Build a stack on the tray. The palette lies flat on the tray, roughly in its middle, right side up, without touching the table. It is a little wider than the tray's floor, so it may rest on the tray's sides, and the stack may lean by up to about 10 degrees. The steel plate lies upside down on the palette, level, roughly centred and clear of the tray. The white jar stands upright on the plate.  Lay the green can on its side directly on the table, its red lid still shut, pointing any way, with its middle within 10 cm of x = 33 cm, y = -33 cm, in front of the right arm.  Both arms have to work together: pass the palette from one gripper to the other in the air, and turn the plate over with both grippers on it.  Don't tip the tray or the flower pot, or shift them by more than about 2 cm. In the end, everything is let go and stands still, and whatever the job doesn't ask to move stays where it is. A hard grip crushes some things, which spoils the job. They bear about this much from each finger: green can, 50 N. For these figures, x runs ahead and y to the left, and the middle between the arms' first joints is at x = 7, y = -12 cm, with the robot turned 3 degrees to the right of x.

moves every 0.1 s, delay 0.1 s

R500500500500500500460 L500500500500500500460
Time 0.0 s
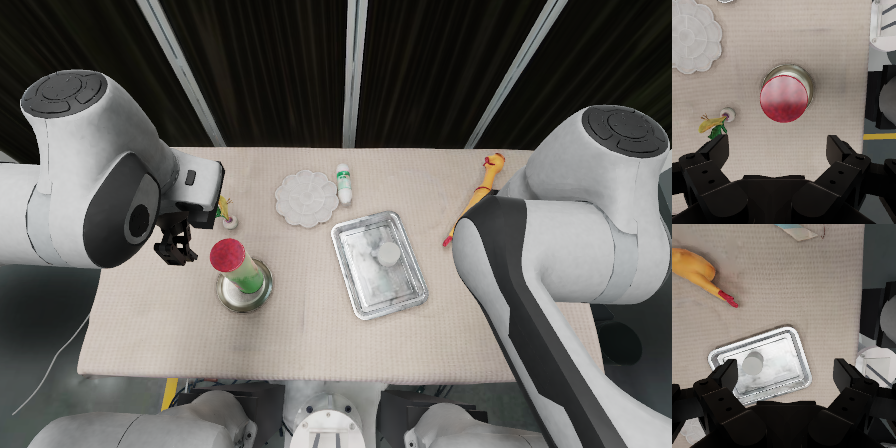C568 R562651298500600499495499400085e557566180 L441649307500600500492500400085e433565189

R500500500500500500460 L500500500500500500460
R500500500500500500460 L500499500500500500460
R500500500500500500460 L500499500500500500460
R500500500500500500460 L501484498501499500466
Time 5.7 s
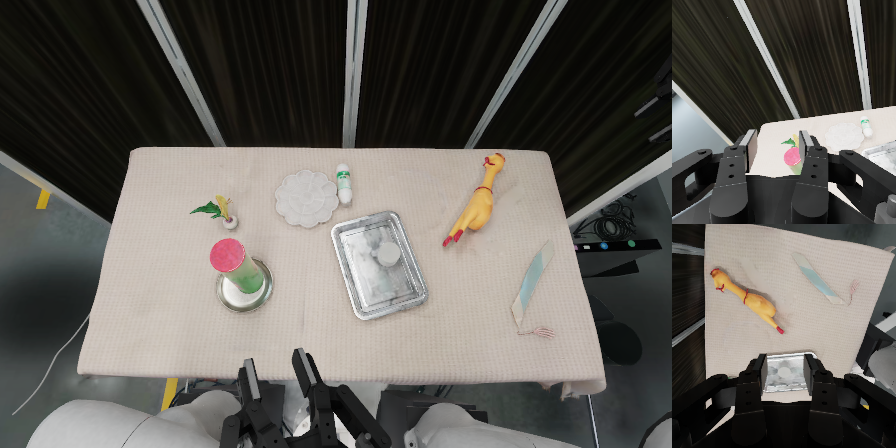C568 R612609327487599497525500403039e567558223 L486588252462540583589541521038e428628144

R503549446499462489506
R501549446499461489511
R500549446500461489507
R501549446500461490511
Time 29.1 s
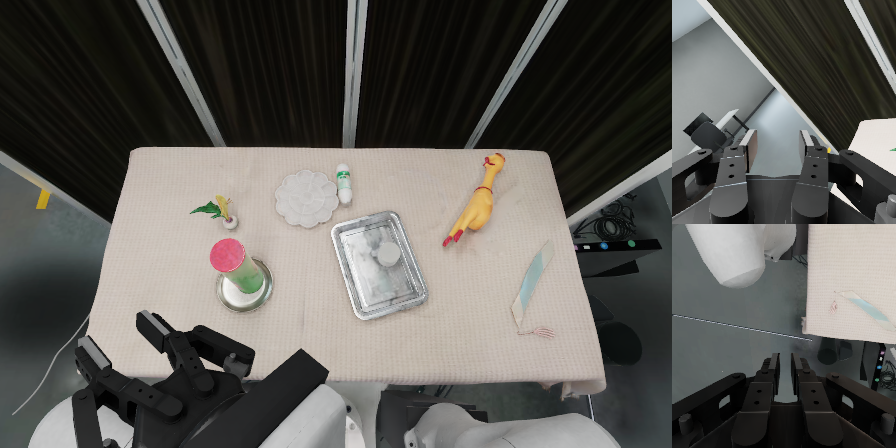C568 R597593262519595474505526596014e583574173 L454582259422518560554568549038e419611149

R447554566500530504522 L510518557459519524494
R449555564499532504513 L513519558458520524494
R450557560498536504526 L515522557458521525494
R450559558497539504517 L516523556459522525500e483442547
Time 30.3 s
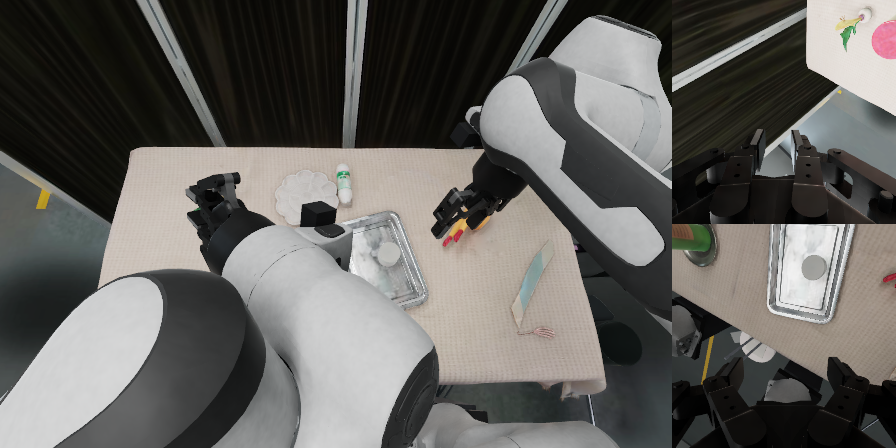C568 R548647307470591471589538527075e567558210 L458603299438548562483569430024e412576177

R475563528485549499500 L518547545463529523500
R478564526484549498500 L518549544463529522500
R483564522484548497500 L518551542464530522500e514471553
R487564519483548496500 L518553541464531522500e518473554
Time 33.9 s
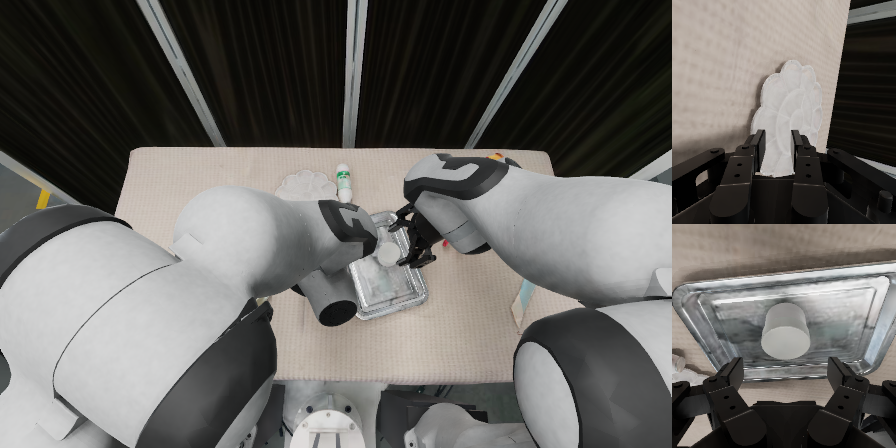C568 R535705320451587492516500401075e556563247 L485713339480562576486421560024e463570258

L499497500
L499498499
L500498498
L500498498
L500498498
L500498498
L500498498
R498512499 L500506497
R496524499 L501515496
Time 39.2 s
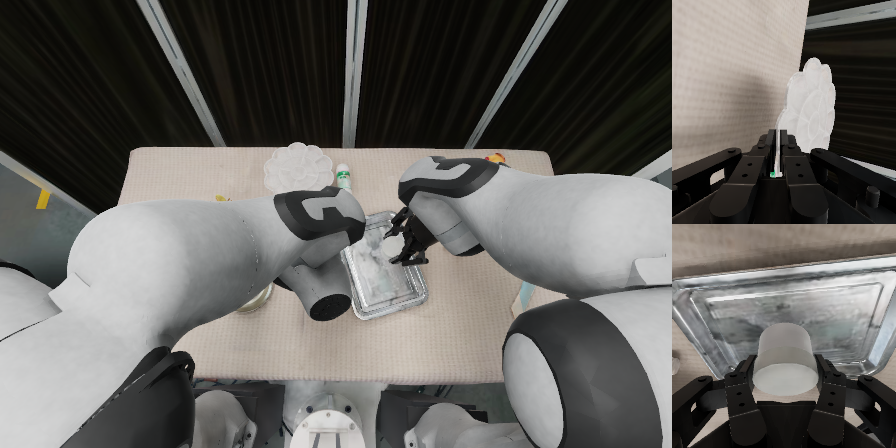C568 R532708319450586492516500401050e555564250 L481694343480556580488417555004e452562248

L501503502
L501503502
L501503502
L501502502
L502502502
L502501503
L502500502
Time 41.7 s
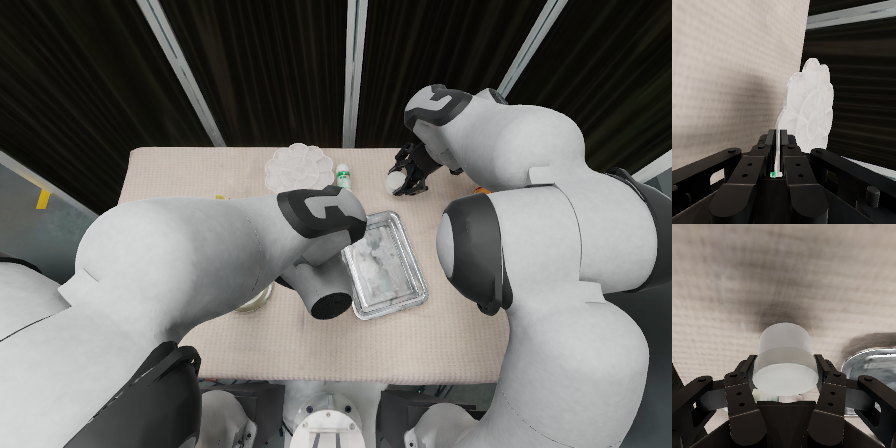C568 R539718368450586493516501401050e554588281 L482695343480556580487417555004e453563249

R500508506
R500504506
R500504504
R500504504499501498526
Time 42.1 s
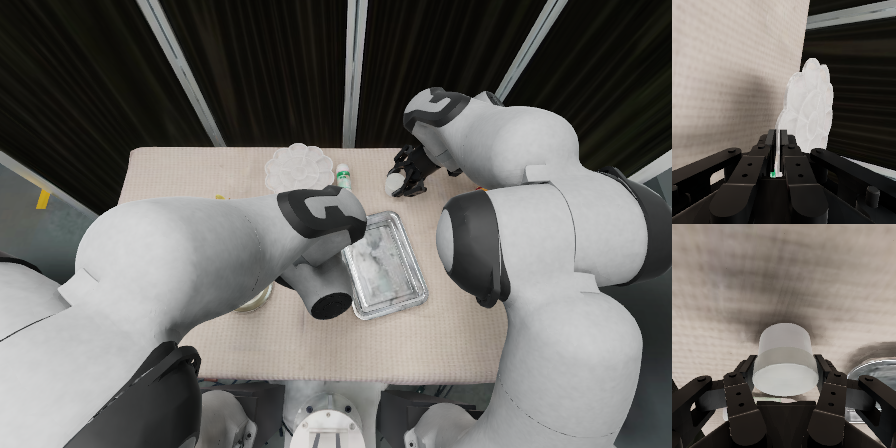C568 R539719369449586493516501401050e554590283 L482695343480556580487417555004e453563249

R501503504499501498526
R501503504499501498526
R501502504499501498519
R500481504499501499510
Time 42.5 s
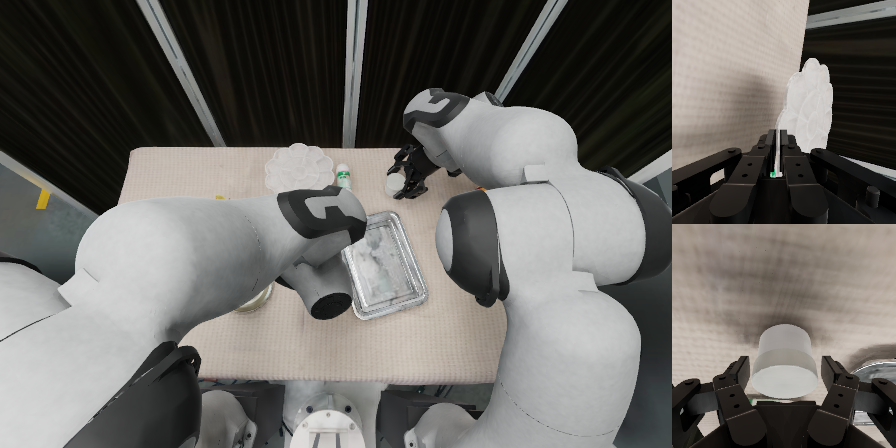C568 R539720369450586492516501401069e554590283 L482695343480556580488417555004e453563249

R499459503
R496448500496506501500
R492443493492510503500
R488452487487517506500
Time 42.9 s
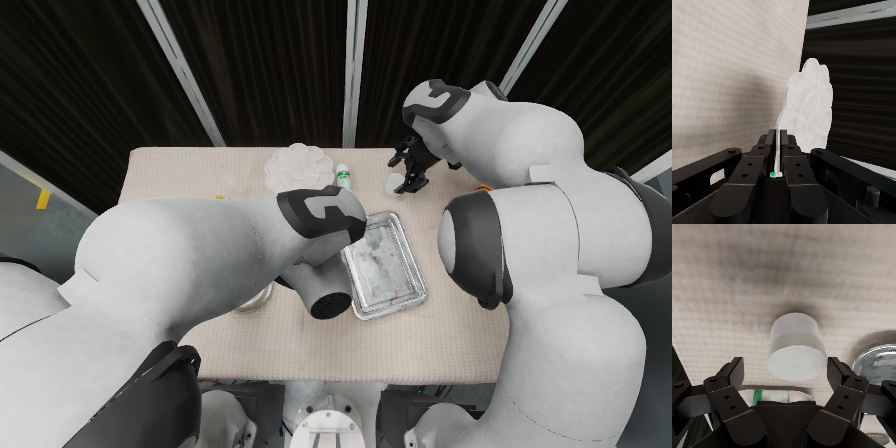C568 R538713372450587493513499401075e555589282 L482695343480556580488417555004e453563249

R486464482482521507500
R484475479479525508493
R481480479478528509493
R479481480479530510493
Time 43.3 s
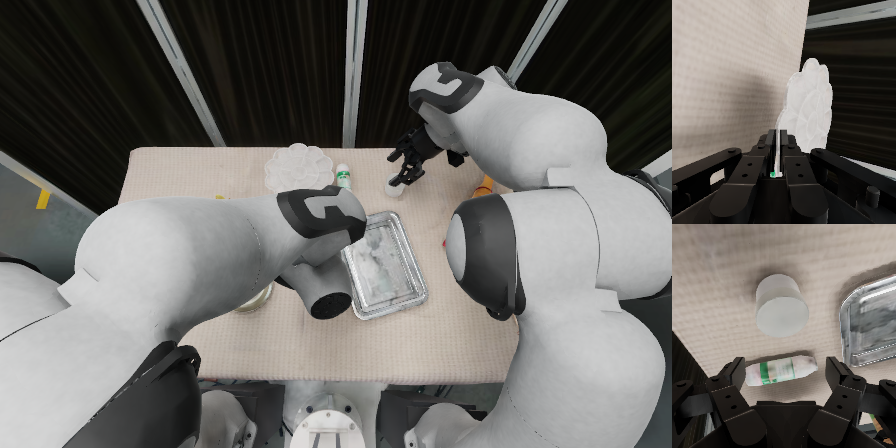C568 R535704370445583490492483402070e555585279 L482695343480556580488417555004e453563249

R478479480479530511500
R478477479479530511495
R478475479478531511500
R478475479478531511494
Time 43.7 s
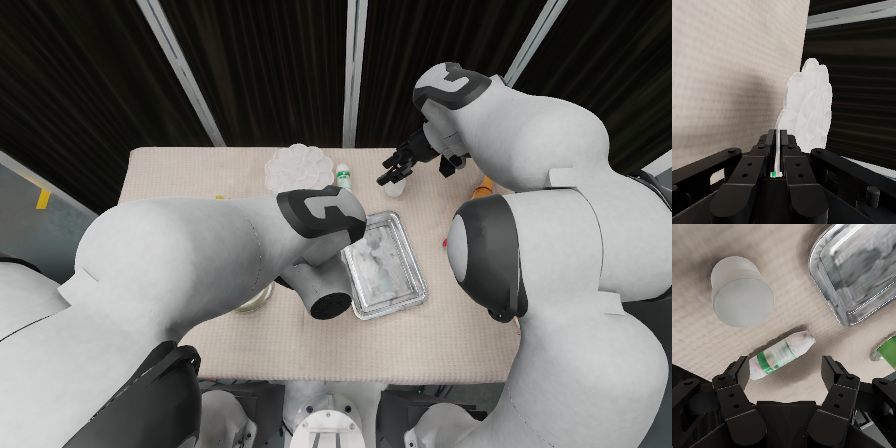C568 R529702368436576490467461414063e555584278 L482695343480556580488417555004e453563249

R477474479478531511500
R477475478479531511495
R476475478479531511500
R475475477479530510495
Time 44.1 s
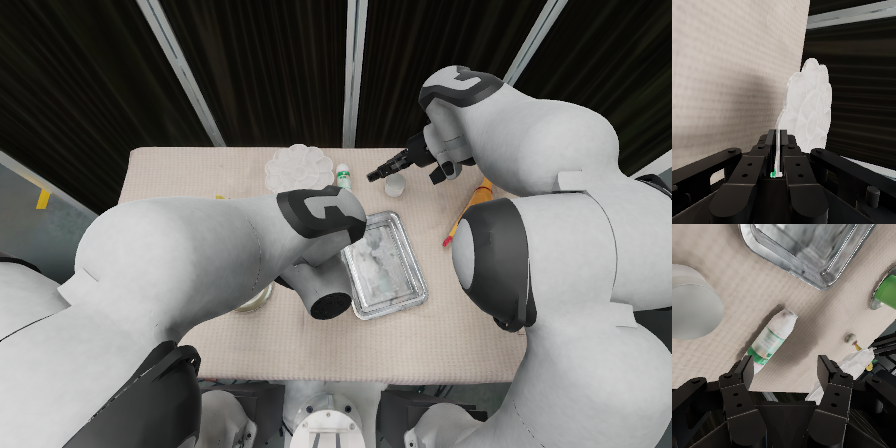C568 R524698366427568496448441438057e555581275 L482695343480556580488417555004e453563249

R476476478479531510500
R476477479479531509495
R477478479479532509500
R478478479479532508494
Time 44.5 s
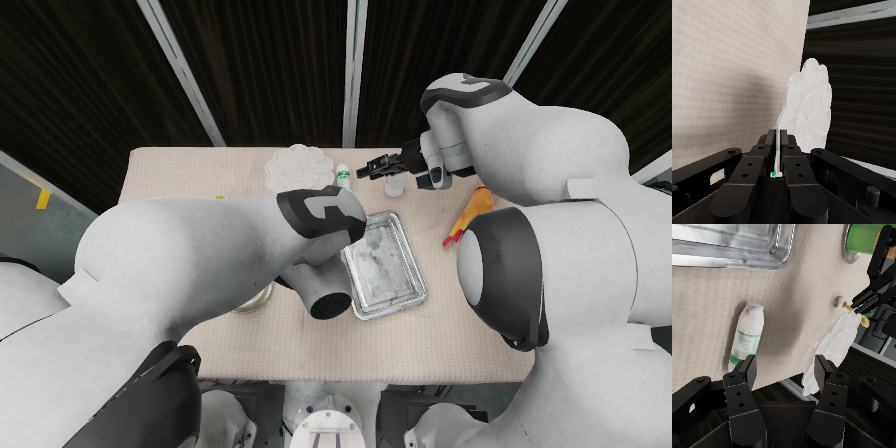C568 R518694363421561503441425470051e555577271 L482695343480556580488417555004e453563249

R479479479480531508500
R477484481483527507500
R474489483485524506500
R470500488490517504500
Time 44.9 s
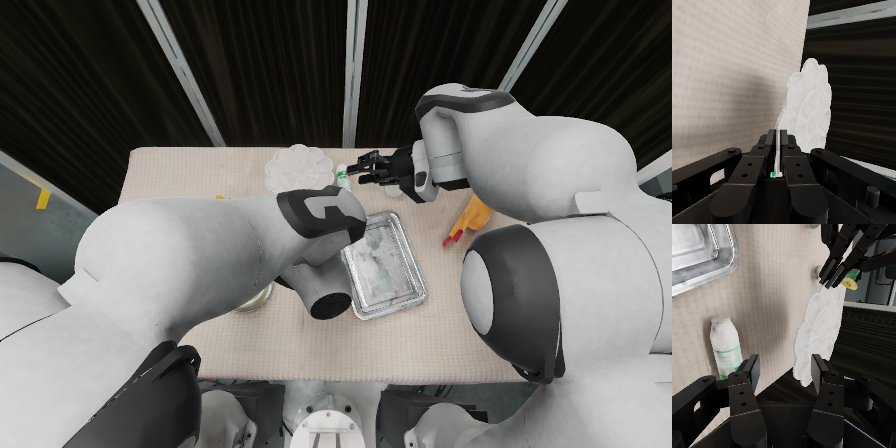C568 R510691360419557515443418506047e553574266 L482695343480556580488417555004e453563249

R465509492494511503500
R468512495497507502500
R472515499499505501500
R484512500499504501460
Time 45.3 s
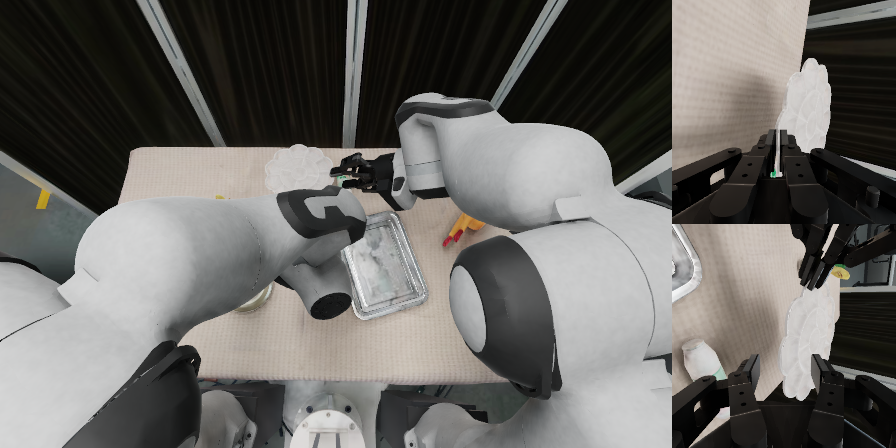C568 R500694359419557518445418514047e550574266 L482695343480556580488417555004e453563249

R492507502500503501460
R498502503501503501460
R499499504502503501466
R499498503502503501474
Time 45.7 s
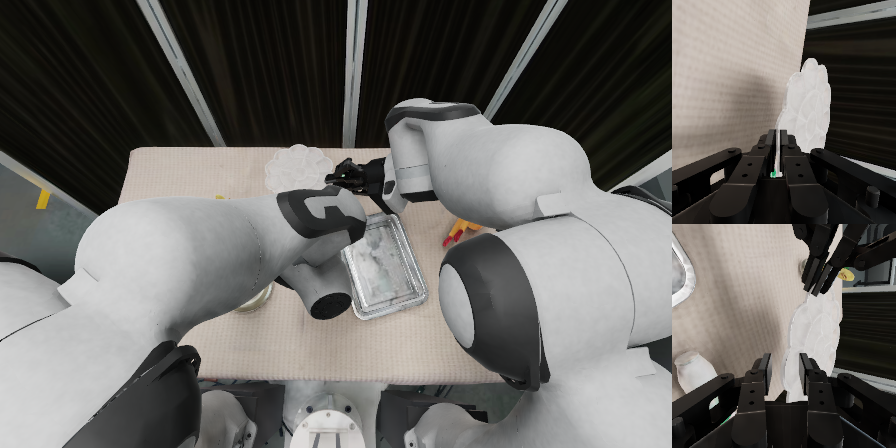C568 R498696358419557517445418515022e549575267 L482695343480556580488417555004e453563249

R499498503502502500483
R499499501502501500491
R501501499502500499495
R502501499502500499495
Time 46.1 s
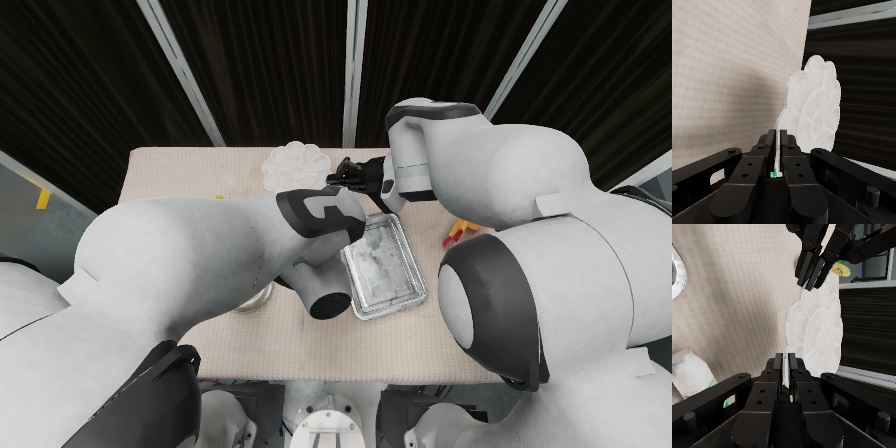C568 R498696359419555519447417516005e548575267 L481695343480557580487418555004e453563249

R503502499501500499495 L502498500
R503502498 L502498500
R503502498 L502498500
R503502498 L502498500
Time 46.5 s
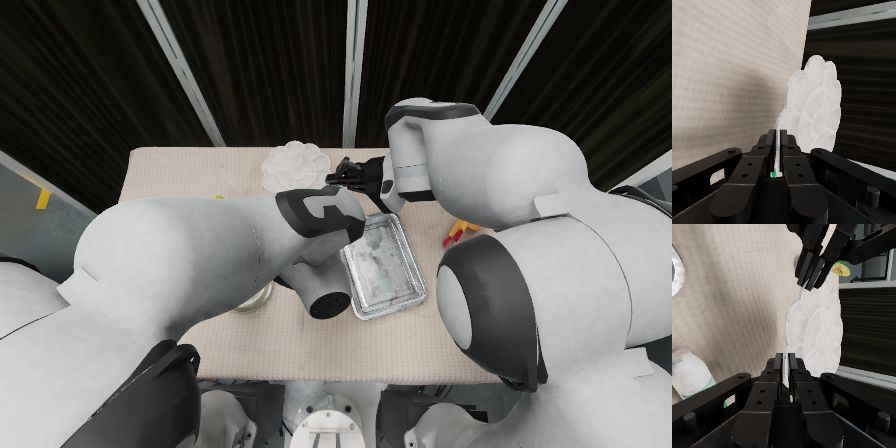C568 R497696360419555519447417515005e548575267 L481695343480557580487418555004e453563249

R503502498 L502498500
R503502498 L502498500
R503502499 L502498500
R502502499 L501498500
R502502499
R502502499
R502502499 L501498500500500500526
R502502499 L501498500500500500526
R502502499 L501498500500500500524
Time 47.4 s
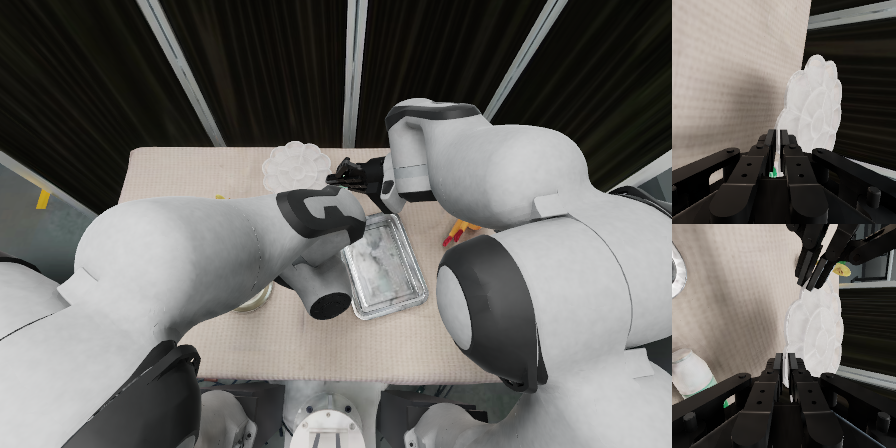C568 R498696360419556520446417515005e548575267 L482695343480556580487417555010e452563249

R499500498 L499500500500499500516
R496498497 L498492488499498499508
R495496498 L499485477497496498500
R496495499 L497471470493492494500
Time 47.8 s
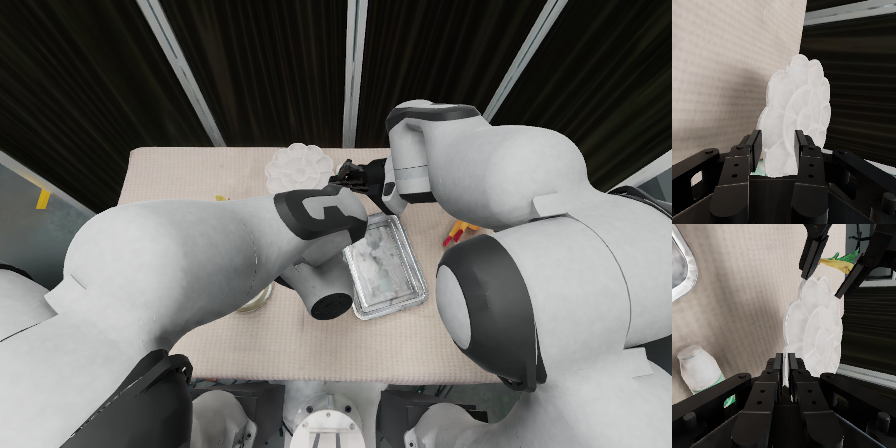C568 R499697359420557520445418515005e548575267 L483693343481556581487417554030e451562246

R497495499 L495459468491489489500
R514500482499502501495 L490447472486485482500
R531505465499504500495 L485439476483481477500
R547508449499505499495 L479435480481478474506
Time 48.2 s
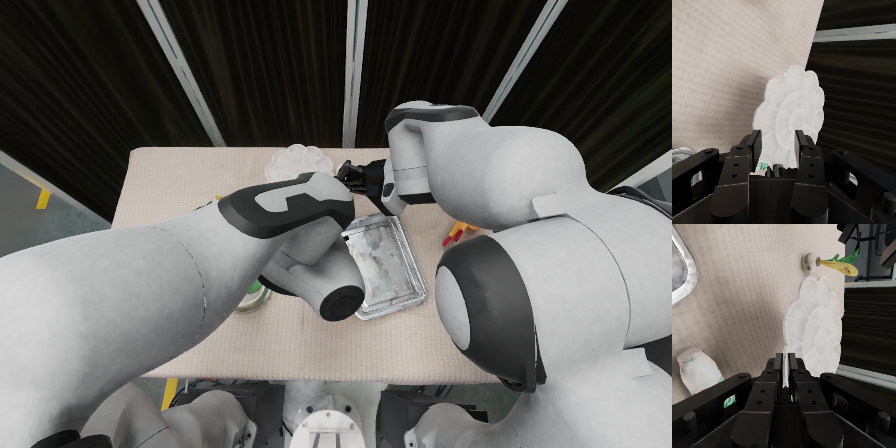C568 R500698358421557520445418516005e548574266 L483682336477565572472425559030e440558235

R557508439500506498495 L477433483480477471506
R560505436501506499495 L475436482480477470505
R558502434501506499495 L474440480480477470500
R556501434501505499495 L471445476479477472500
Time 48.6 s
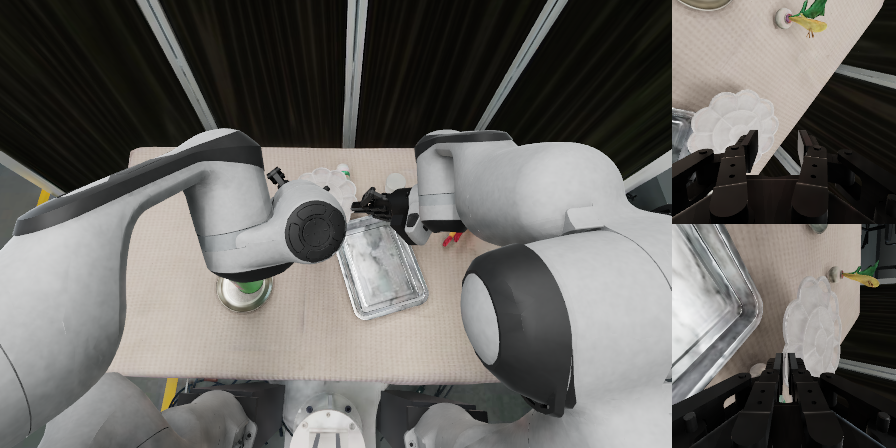C568 R518705340424561524443420521005e553570260 L476658332484586549434454560037e419559217

R553501435502505499495 L471448475479477472500
R552501436502505499495 L469449475478477472500
R552502436502505499495 L466450476478477472500
R549504439502505500495 L462452475478476472500
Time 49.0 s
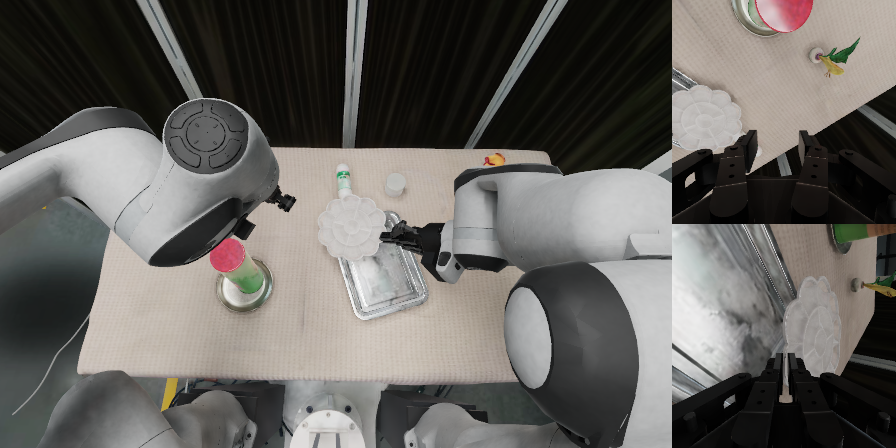C568 R533708324427563528442422525005e558566254 L467645326498595530415483549037e405565207

R547505442502504500495 L459454474478476472500e472522474
R533511457 L455456473478476472500e478521474
R519516471 L451456474479475472500
R507516485 L453460477481477475500
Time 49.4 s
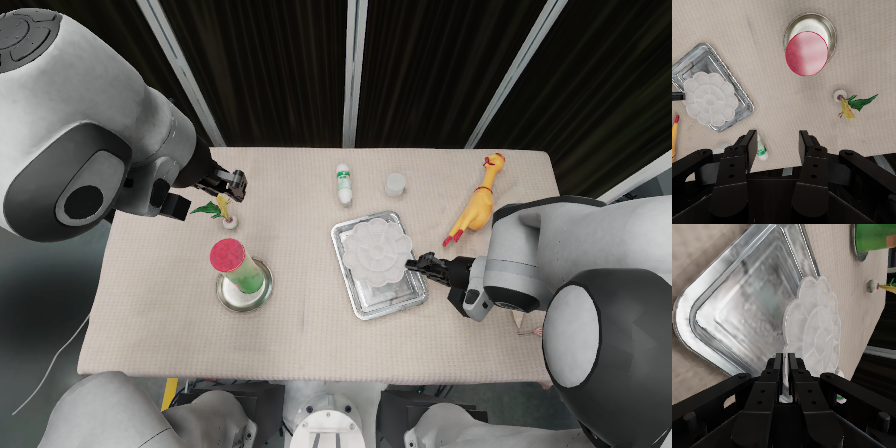C568 R546712309430564534443423528005e563564251 L454631317521597511405518527037e395572199

R501516493500497501495 L457463480482478478500
R499516498 L468471485485482483500
R500515501 L477478490488485487500
R501511504 L488487495491490493500
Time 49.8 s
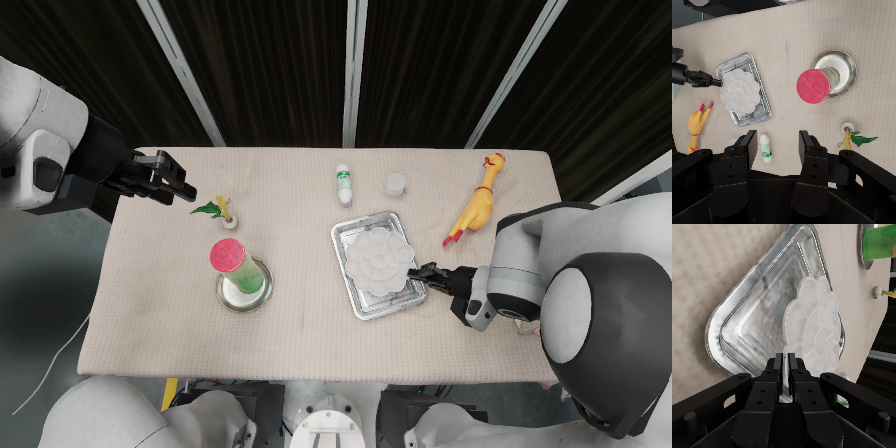C568 R547716306430563532443423528005e564566254 L441620310543590502410543504037e391578193

R501508504 L494493499494493497500
R501506504 L498496501495495499500
R501505504 L499497502496495500500
R501505503 L498498502496496500500
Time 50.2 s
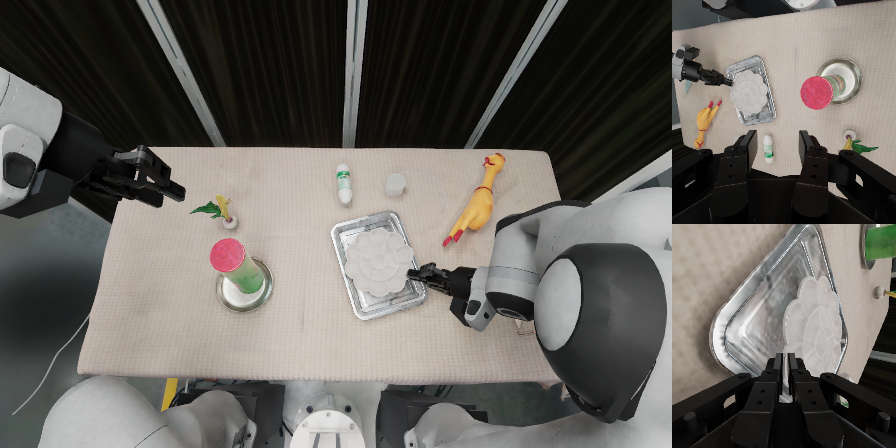C568 R547717306430563532443423528005e564567256 L440619309546589501411546501037e390578192

R501505503 L498498503496496500500
R501505503 L498498503497497500500
R501504502 L497499504498498500500
R500503501 L497500503
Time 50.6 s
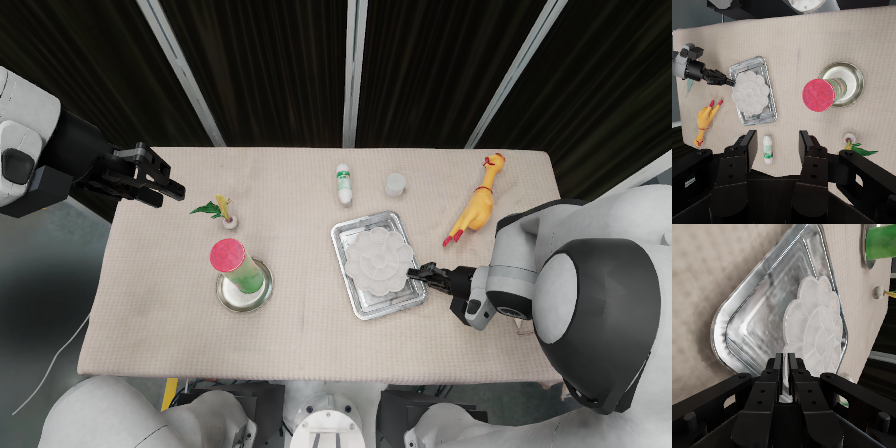C568 R547718307429563532443422527005e564567257 L440618309546589500411546498037e391578192

L498501502
hold
hold
hold
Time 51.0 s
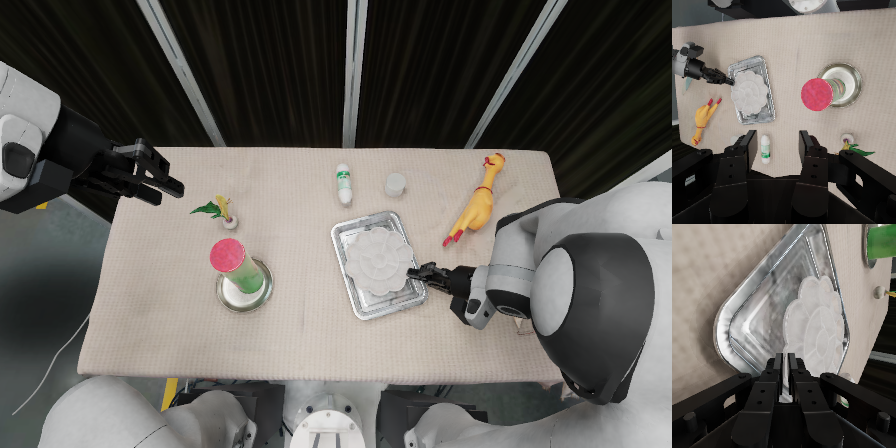C568 R547718307429563532443422527005e565568258 L439619310546589499411546496037e392577193

hold
hold
R499499499500500499514
R499498499
R500497499500500499510
